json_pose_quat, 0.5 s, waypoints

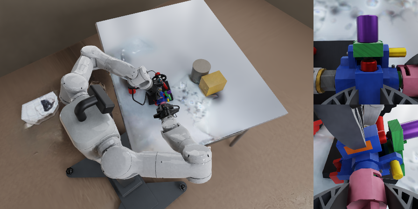R 397 25 111, 42 76 -50, 91 -38 17, 38. L 410 91 139, 42 -17 -89, -39 -92 -1, 25. Camera -6 -449 1199, 30 41 -86, 81 -59 0
{"right": {"position": [0.397, 0.025, 0.111], "rotation": [0.212, -0.697, -0.512, -0.454], "gripper": 0.038}, "left": {"position": [0.410, 0.091, 0.139], "rotation": [0.043, 0.953, -0.193, 0.229], "gripper": 0.025}}

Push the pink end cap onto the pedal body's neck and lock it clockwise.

{"right": {"position": [0.400, 0.031, 0.111], "gripper": 0.000}, "left": {"gripper": 0.000}}
